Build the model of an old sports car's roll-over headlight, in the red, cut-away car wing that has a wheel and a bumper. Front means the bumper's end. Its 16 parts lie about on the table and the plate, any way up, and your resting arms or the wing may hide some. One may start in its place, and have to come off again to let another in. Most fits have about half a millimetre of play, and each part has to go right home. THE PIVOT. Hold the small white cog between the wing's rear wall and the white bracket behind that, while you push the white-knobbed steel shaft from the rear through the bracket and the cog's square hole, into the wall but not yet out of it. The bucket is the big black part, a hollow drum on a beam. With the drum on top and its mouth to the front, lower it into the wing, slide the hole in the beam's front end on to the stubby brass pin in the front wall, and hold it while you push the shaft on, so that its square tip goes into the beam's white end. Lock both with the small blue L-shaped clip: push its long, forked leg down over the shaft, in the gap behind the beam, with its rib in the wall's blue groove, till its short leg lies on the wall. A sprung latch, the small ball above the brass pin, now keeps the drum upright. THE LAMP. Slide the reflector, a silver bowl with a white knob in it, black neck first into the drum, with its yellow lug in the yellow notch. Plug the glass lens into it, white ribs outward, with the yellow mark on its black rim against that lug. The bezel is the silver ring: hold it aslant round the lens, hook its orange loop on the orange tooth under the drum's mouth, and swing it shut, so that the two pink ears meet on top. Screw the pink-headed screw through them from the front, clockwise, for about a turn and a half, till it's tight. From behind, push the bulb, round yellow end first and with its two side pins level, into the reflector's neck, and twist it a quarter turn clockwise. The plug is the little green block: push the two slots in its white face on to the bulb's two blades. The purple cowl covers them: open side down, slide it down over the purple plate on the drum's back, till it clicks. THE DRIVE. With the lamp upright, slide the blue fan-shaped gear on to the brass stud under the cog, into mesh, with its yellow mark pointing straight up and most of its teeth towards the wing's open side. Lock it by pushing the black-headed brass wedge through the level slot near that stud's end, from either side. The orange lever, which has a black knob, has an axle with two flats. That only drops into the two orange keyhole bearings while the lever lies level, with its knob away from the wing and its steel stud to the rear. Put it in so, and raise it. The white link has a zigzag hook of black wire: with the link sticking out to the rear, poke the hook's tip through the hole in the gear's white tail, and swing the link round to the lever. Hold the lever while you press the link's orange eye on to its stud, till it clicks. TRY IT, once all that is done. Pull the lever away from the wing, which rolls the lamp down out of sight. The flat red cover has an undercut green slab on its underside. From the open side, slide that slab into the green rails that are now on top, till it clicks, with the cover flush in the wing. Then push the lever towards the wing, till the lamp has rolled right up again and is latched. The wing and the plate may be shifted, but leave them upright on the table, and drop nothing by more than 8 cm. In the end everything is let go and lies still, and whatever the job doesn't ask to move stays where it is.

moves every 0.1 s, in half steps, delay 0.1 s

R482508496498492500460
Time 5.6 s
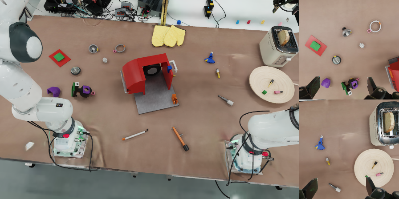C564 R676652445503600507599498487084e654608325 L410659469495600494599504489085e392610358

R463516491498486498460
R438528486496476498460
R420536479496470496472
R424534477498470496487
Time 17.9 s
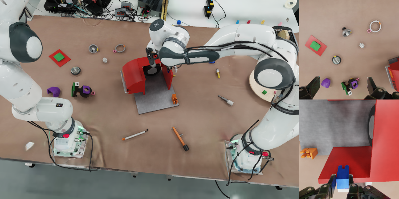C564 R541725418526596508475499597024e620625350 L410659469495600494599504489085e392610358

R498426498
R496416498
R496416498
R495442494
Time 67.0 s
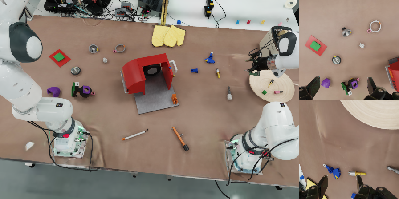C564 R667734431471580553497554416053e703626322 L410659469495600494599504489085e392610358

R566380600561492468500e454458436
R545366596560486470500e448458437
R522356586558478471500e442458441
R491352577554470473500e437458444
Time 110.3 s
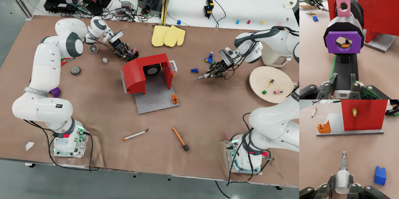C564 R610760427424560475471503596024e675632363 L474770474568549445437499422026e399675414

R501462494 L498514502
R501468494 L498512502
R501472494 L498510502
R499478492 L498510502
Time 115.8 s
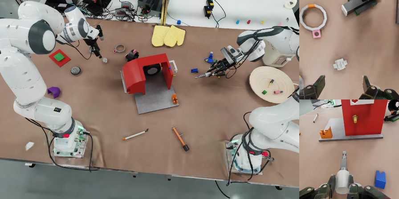C564 R610755427423558475472504596024e675630361 L423751464518598496536490407070e398617372

L469498467502470520500
L471498469502470518500
L471498471501472516500
L475500472501472516500
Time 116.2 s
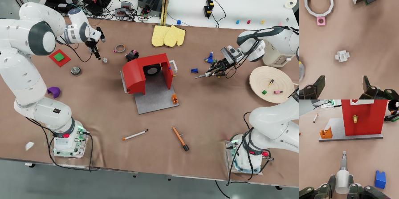C564 R610755427423558475472504596024e675630361 L420753463508600498546495411070e399616371

L477502474503472516500
L482502476503474514500
L488500477503480510500
L488496479502486504500
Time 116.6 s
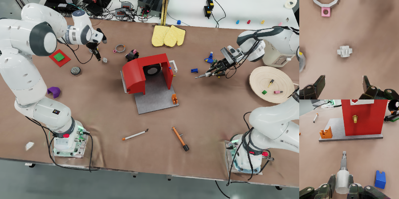C564 R610755427423558475472504596024e675630361 L419755462502600499553499415070e399616371

L488494483502488502500
L484492483502490502500
L486492483500490502500
L486492483500490500500
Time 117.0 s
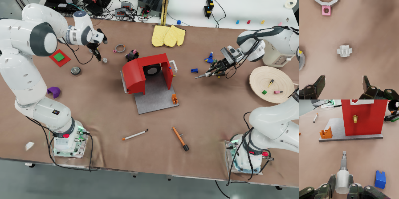C564 R610755427423558475472504596024e675630361 L419755462500600500554500416070e400616370

L488492483500490500500
L488492483500490500500
L488492483500490500500
L488492483500490500500
L488492483500490500500
L492492483500492500500
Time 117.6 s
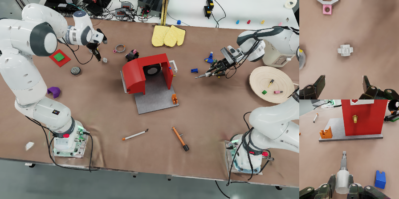C564 R610755427423558475472504596024e675630361 L418755462500600500556500417070e400616370

L497492484
L499492488
L501492492
L499494494
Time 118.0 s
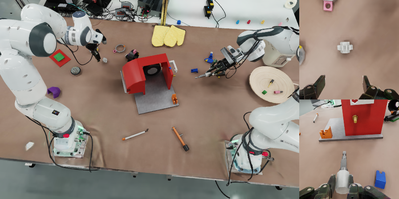C564 R610755427423558475472504596024e675630361 L417755460500600499558500418070e400616369

L500494496
L500494496
L502494496
L502494496
L502494496
L502494496
L500494496
L500494496
L500496496
hold
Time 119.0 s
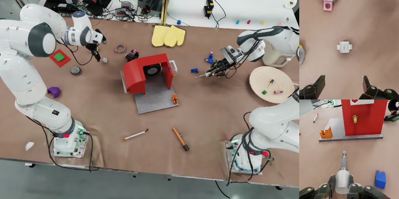C564 R610755427423558475472504596024e675630361 L417754460500600499558500418070e399615369

hold
hold
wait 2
L511510511502500500488
L522522520500498500488
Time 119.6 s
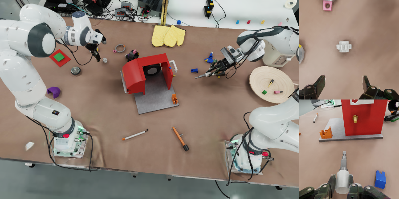C564 R610755427423558475472504596024e675630361 L417754460500600500558500419069e400615369

L539540535500498502489
L551556548
L549560552496498502500
L545570552
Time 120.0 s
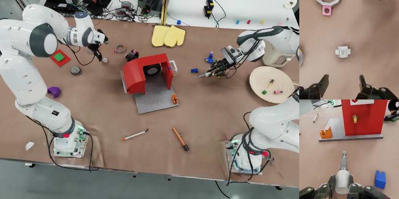C564 R610755427423558475472504596024e675630361 L421756461500600501559501419058e401616370

L537572549
L532570545
L530564539
L527554534
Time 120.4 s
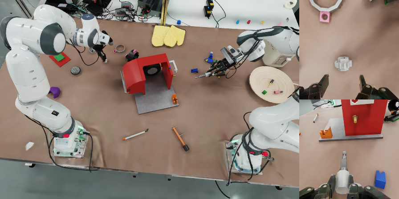C564 R610755427423558475472504596024e675630361 L425763465498600500559501419058e405621377

L523546526
L518542522
L514542519
L514542517
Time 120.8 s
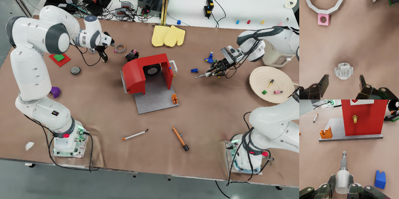C564 R610755427423558475472504596024e675630361 L427767467497600500558501419058e407624380

L513544515
L513542515498496496500
L513536515498496496500
L514530517498496496500
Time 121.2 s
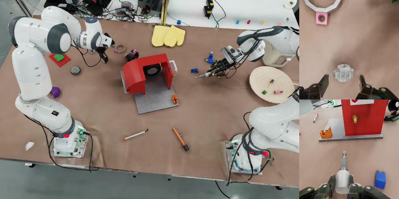C564 R610755427423558475472504596024e675630361 L427769467497600500558502419058e407625382

L514526517498496496500
L514524517498496496500
L513524515498498496500
L513526515496498496500
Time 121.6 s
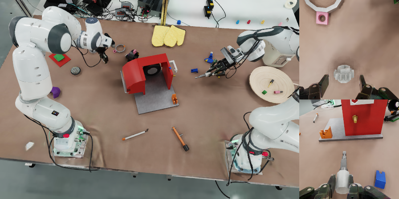C564 R610755427423558475472504596024e675630361 L427770467497600500559502419058e408625382

L513526513496498496500
L513526513496498496500
L513526513496498496500
L513524513496498496500
L513524513496498496500
L511524511
L509520509
L507516507
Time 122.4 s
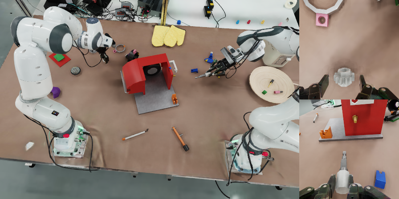C564 R610755427423558475472504596024e675630361 L427771468497600500559502419058e408626383

L507514505
L507514505
L507514505
L507514505
L507514505
L507514505
L505512506
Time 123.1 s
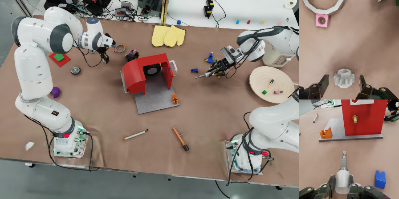C564 R610755427423558475472504596024e675630361 L428771468498600500560501420058e408627384

L502510504
L500506502
hold
hold
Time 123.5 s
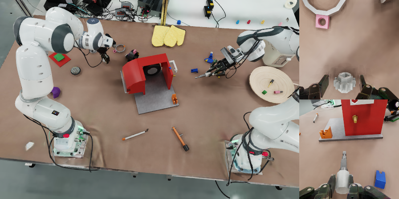C564 R610755427423558475472504596024e675630361 L428773469498600499561500420058e409628385

L500496498
L500496498
hold
hold
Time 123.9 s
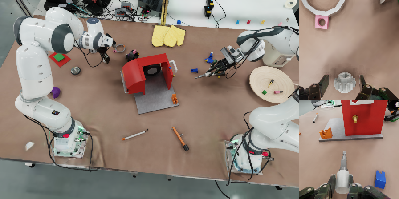C564 R610755427423558475472504596024e675630361 L428773469498600498560500420058e409628385

hold
hold
hold
hold
L498498498500500500460
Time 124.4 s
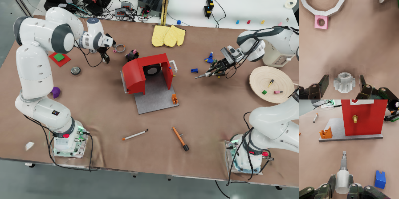C564 R610755427423558475472504596024e675630361 L428773469498600498560499420058e409628385

L498498498502500500460
L498482498502500500460
L500468498502500500460
L500440498500500500461
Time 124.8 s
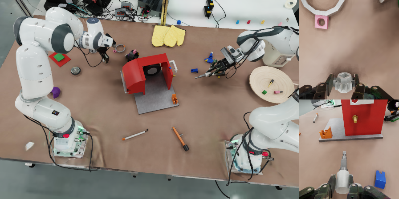C564 R610755427423558475472504596024e675630361 L428773469499600498560500420039e408627385

L498416496500500500461
L497406494500500500461
L493404495
L489432493
